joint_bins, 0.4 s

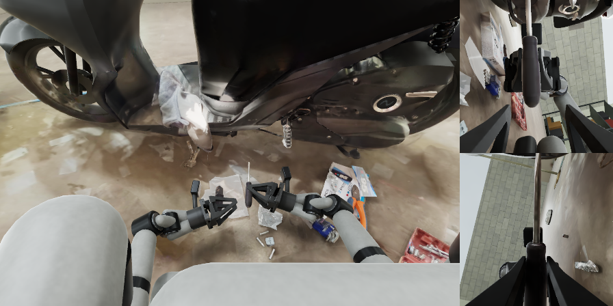R joints 7 13 -4 -81 47 52 -59, 477 -6 163, 34 94 7, 21 0 -98, 19. L joints 18 14 6 -95 37 59 -70, 424 51 158, 33 -94 9, -23 2 97, 49. Torso joints 26. Base. Camera 63 60 752, 70 0 -72, 0 -100 0

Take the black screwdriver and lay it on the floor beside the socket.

128 128 128 128 128 128 128 36 126 117 124 130 126 127 138 142 128 128 128 128
